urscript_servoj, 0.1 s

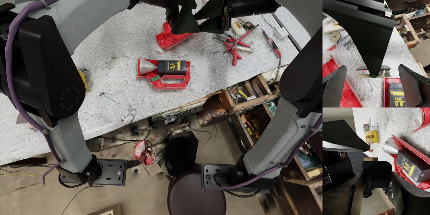R joints -3 124 107 -48 -66 19, 451 -92 181, 21 91 -37, 3 -38 -92, 42. L joints -20 120 104 -21 61 34, 449 -76 203, 8 -95 -30, -100 -8 -2, 86. Camera 52 0 543, 31 3 -95, 4 -100 -2
servoj([-0.0458, 2.1701, 1.8608, -0.8437, -1.1533, 0.3403]) # right
rq_move(131) # right
servoj([-0.3409, 2.0928, 1.8126, -0.3704, 1.0577, 0.6014]) # left
rq_move(3) # left

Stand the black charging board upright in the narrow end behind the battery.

servoj([-0.0458, 2.1701, 1.8608, -0.8421, -1.1533, 0.3403]) # right
rq_move(255) # right
servoj([-0.3420, 2.0845, 1.7961, -0.3648, 1.0571, 0.5959]) # left
rq_move(119) # left
